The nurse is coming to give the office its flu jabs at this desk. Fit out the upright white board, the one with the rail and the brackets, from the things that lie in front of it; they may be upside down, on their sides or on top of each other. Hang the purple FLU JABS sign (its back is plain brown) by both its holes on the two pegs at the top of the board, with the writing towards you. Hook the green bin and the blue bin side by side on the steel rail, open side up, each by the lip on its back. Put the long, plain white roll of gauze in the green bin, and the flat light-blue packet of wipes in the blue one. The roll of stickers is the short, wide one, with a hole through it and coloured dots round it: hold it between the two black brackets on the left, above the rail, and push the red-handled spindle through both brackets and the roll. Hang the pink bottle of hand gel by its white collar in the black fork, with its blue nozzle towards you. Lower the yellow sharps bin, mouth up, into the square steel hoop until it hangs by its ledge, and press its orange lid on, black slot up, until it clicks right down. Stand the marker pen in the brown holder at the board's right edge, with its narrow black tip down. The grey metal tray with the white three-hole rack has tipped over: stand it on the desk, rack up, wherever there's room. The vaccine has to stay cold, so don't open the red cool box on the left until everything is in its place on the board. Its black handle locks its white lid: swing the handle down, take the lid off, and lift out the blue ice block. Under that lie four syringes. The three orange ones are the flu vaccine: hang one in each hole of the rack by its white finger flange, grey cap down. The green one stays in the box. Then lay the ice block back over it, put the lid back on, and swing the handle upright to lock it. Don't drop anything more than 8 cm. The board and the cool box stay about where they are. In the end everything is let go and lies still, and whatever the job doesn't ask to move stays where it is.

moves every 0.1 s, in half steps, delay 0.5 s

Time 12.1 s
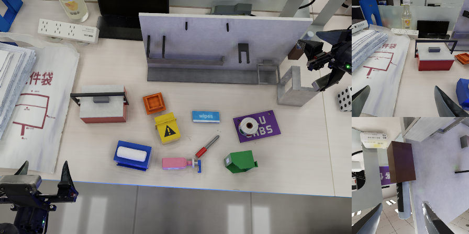C572 R584645350455545577412489455071 L427660276502527596600498499088

R501476414507472451500
R478486405510458435500
R466496402512448423500
R456508402511440419500
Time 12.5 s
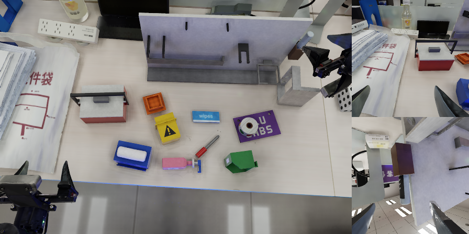C572 R588640342455545577412491453079 L427660276502527596600498499088

R448512407511434419500
R445516411511432421500
R447518415512430423500
R447520419512426427500
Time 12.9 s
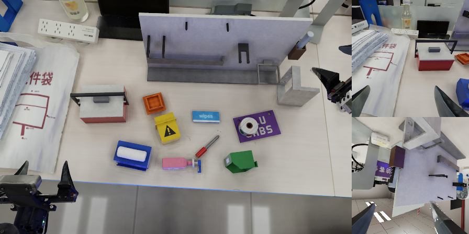C572 R585635326456556570428523435079 L427660276502527596600498499088

R449522423510424429500
R450522425510422431500
R450524427508422431500
R452526431508420435500
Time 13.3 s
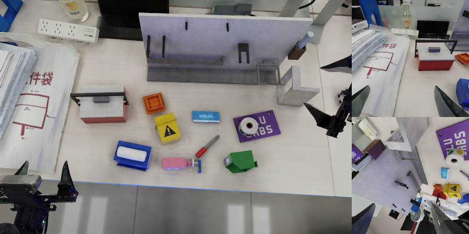C572 R573636310459572556479552418079 L427660276502527596600498499088

R454528435506420438500
R456530440504418440500
R459532442505418442500
R463538450503422446500
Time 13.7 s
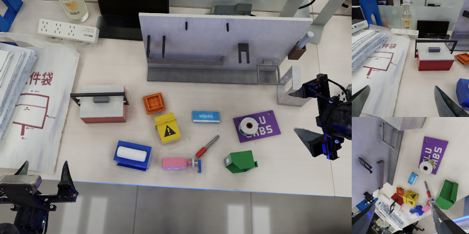C572 R560640296467584543542554427079 L427660276502527596600498499088

R467540458503426450500
R476544471504438458500
R483550483502448464500
R492546498500466474500
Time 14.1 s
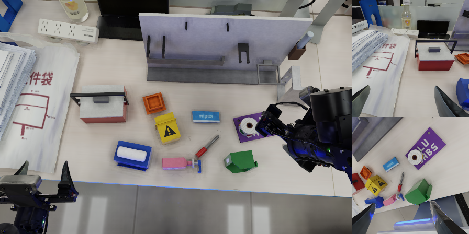C572 R549645284478592532587533464079 L427660276502527596600498499088

R496542506501478482500
R502528508501488490500
R504516506502494494500
R504506504
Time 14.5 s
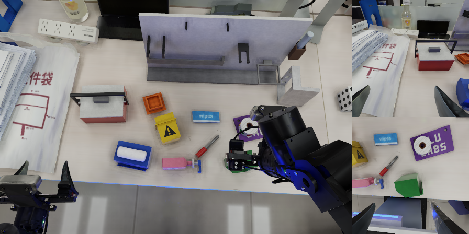C572 R542654277490596526599509504079 L427660276502527596600498499088

R506504502
R506502502
R506502502
R506502500
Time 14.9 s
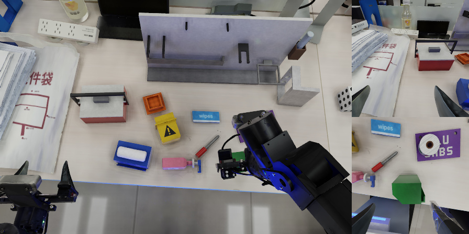C572 R541659277493596525599504514079 L427660276502527596600498499088

R508502500
R506500500
hold
hold
hold
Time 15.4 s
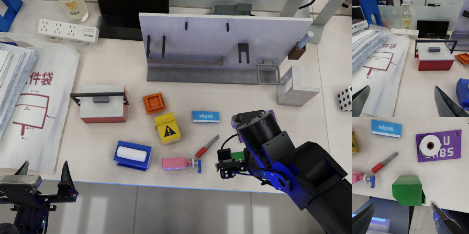C572 R541660277493596526599503514079 L427660276502527596600498499088

hold
hold
R498510504
R498520506
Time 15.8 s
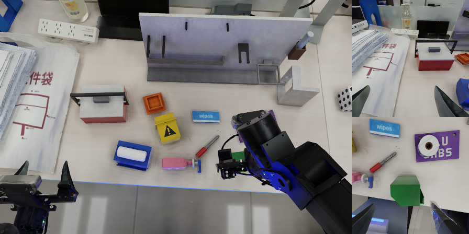C572 R542660277494597525599502515079 L427660276502527596600498499088

R497538512
R497548514
R495550516
R495546516
R495534514
R497522510
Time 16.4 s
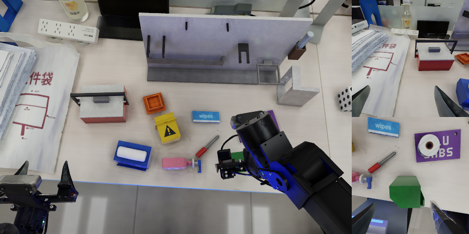C572 R542663278495597525599501515079 L427660276502527596600498499088

R496510504
R496506500
R496504500
hold
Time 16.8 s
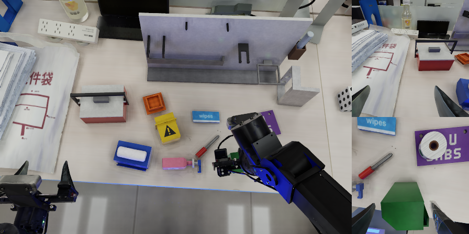C572 R542672280495597525599501515079 L427660276502527596600498499088

R498502500500500502463
R498502500500500502463
R498502500500500502476
R498500500500500502489
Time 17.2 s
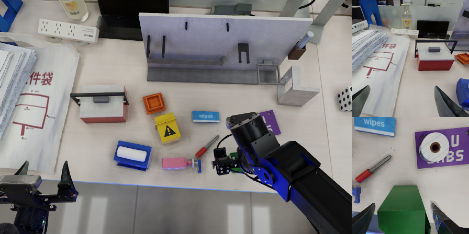C572 R541673281495597526599501515079 L427660276502527596600498499088

R498500500500500502489
R498500498500500502489
hold
hold
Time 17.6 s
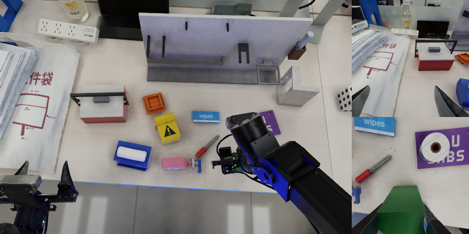C572 R541673281495597526599501515054 L427660276502527596600498499088

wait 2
R500494500 L516496499499510512460
R500486500 L530490500500520526460
R500472500 L556478499503536550460
R502456502 L572458500510548566465
R498440504500500500490 L584446497518558575477
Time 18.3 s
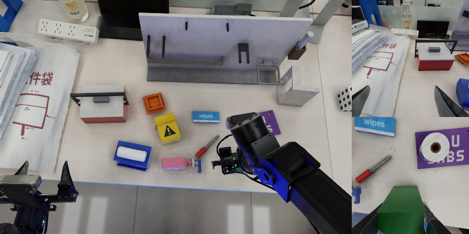C572 R541673281495596526599501515054 L427660276502527596600498499088

R494432502500500502490 L586442497525562579490
R480426505498498508490 L590442499531564578500
R469422510497496512490 L592440499537564576500
R451428517495496516490 L596440500542566572500
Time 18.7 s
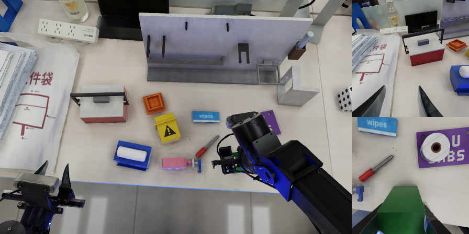C572 R541670281493596525599503515054 L438661275516533593594523476031

R441438517493496518490 L598440500546566569500
R431446520493494520490 L602442504550568565500
R427450522493494520490 L605444506554568561500
R423454523493494522490 L605452514553562551500
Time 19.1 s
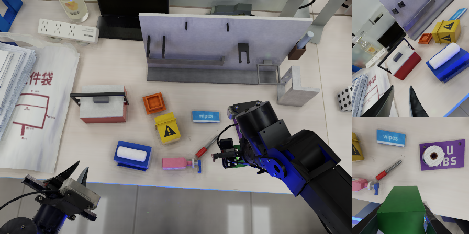C572 R537656284487596526598509516054 L455655273537536585555566448021

R423456523491494523490 L603458520553558543500
R435460520493494520490 L590468529544544529500
R445466515493494516490 L580474533537534518500
R466476506495496510490 L564480534524520507500
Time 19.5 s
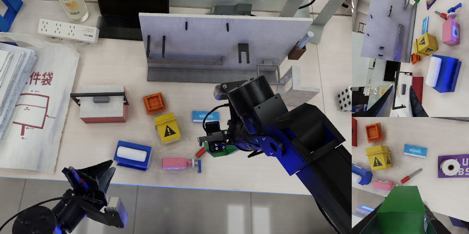C572 R524645289474594523596522520054 L473650272556539573497589455021

R480486501496498504490 L552482533518510499500
R494494496 L533480524512504493500
R498496496 L521478517510502491500
R500496498 L513474511508500492500
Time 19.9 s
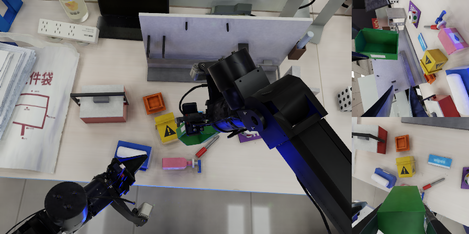C572 R511638294460590518591536522054 L489650276567540562463591480021

R502496498 L510474507508502494500
R500496498 L508476506508500494500
L506478506506500494500
L504476506506500494500
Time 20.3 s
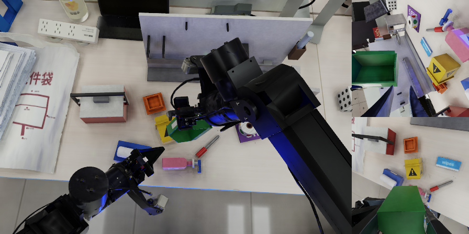C572 R508636295458589516590538523054 L495652280569539561460591486021

L504478506506500494500
L506482504506500494500
L504486502
L500494502
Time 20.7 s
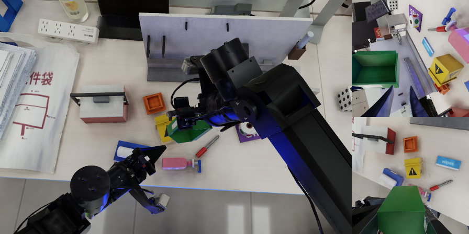C572 R508636294458589516590538523054 L496651280569539561461591487021

hold
hold
L508500504
L516504507498502500500
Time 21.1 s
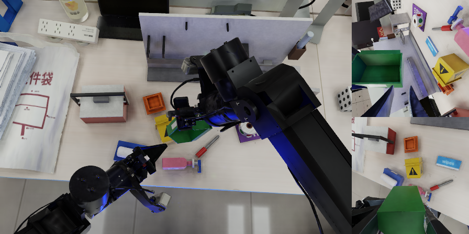C572 R508636294458589516590538522054 L496649281570535562463592489021

L527508516
L531512520
L533512524
L530512526
L519510519
